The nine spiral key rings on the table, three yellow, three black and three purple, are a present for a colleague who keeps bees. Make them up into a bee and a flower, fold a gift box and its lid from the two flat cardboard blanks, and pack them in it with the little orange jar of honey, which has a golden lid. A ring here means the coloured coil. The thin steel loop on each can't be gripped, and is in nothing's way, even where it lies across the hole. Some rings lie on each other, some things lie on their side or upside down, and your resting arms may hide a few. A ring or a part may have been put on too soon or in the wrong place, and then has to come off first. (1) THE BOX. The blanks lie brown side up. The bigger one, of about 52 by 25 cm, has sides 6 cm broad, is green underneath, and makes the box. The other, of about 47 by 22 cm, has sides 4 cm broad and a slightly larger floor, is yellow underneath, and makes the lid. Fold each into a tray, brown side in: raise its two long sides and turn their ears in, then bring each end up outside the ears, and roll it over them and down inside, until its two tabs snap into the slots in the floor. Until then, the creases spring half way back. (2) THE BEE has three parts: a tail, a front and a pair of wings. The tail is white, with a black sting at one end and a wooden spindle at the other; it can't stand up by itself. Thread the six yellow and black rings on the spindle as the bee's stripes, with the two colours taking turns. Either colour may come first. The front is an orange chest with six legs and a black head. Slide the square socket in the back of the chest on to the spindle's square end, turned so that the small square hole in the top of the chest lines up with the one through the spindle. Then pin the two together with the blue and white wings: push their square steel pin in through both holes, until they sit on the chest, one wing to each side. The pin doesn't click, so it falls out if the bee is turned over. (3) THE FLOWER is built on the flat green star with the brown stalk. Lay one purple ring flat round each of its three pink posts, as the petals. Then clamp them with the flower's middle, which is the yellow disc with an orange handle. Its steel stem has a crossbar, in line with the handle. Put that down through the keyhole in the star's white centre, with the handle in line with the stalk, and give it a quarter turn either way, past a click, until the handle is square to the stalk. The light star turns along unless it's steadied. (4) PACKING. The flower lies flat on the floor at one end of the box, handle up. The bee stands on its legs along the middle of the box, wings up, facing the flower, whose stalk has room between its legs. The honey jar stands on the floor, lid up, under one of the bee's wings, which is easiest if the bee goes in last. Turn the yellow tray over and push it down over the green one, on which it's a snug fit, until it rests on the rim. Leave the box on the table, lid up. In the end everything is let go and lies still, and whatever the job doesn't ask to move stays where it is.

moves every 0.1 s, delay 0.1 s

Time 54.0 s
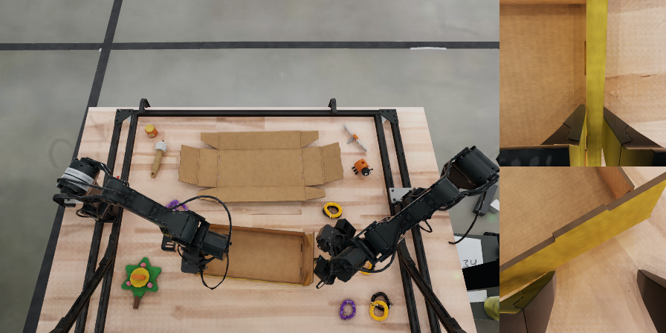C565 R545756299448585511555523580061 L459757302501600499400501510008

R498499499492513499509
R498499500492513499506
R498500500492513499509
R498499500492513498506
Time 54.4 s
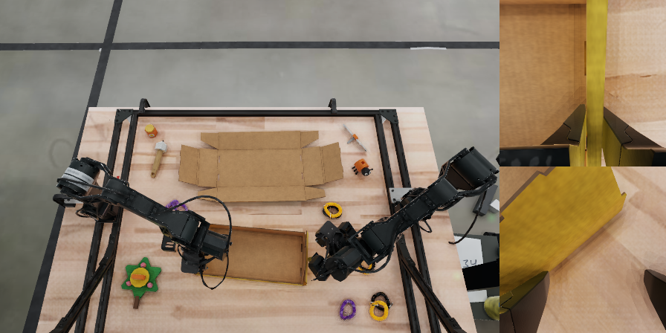C565 R545756298452587511569529566071 L459757302501600499400501510008

R500489498490514498500
R501480496489514499500
R494484496490515498500
R486494497491516496500
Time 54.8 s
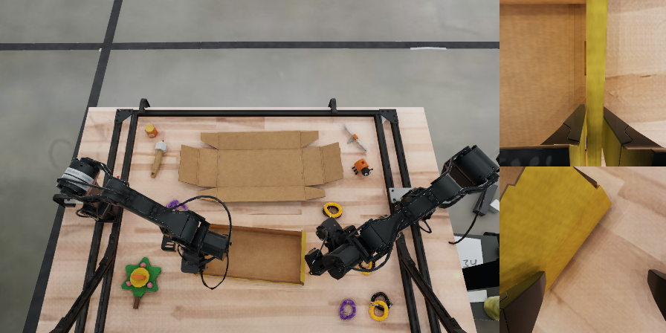C565 R544751297457590509581535547075 L459757302501600499400501510008

R486500497492515496495
R489501496493514496495
R492503496494513495492
R492503496494512495495
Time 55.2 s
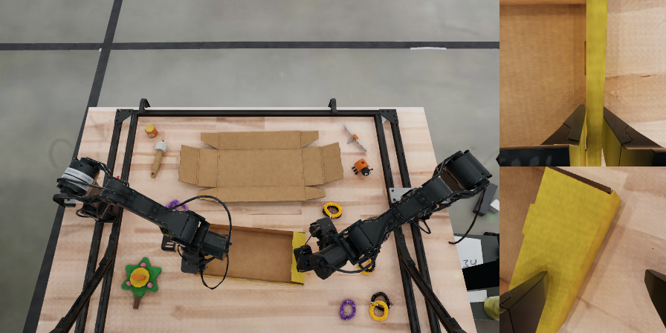C565 R540751296464593508591533526068 L459757302501600499400501510008

R493504496494513495486
R493503496494513495489
R493504496494513494483
R494504497494513494488
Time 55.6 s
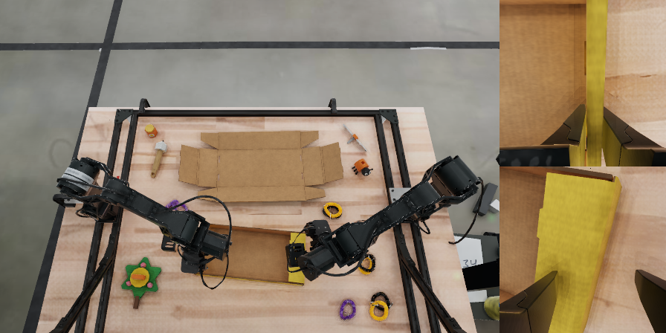C565 R536752294472596506596528507052 L459757302501600499400501510008

R492502497493513492477
R492501498492513491483
R494502499495508490487
R499506500498503490495
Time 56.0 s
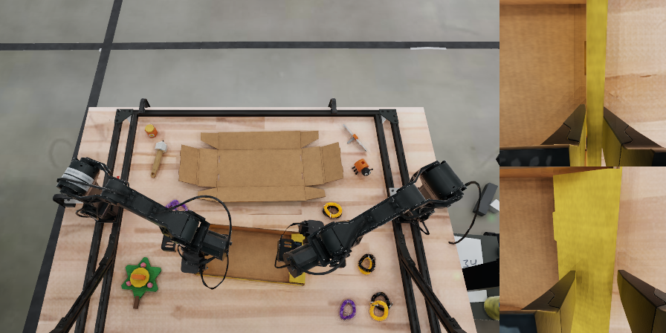C565 R534753293484599502598516489028 L459757302501600499400501510008

R501508500499501490494
R502508500498500490500
R502507500499500492492
R503507500500500495494
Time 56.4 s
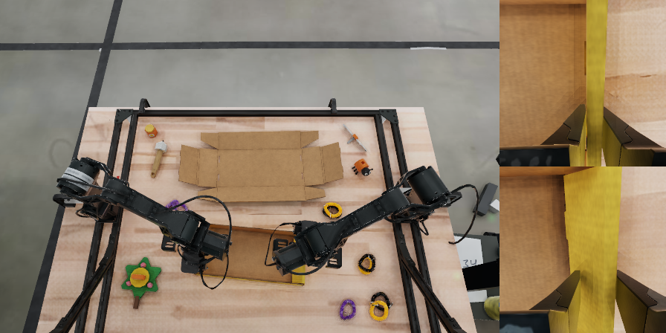C565 R534755293497600500599503488021 L459757302501600499400501510008

R502506500
R502505500500500498500
R502505500
R502506500
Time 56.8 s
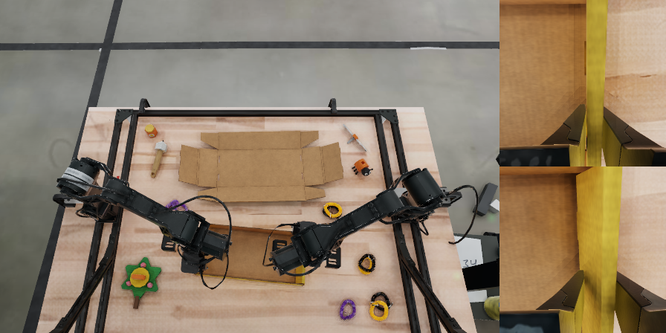C565 R535757293499600501599501489018 L459757302501600499400501510008

R502504500
R502503500499500499482
R502502500500500499482
R500500500500500500489
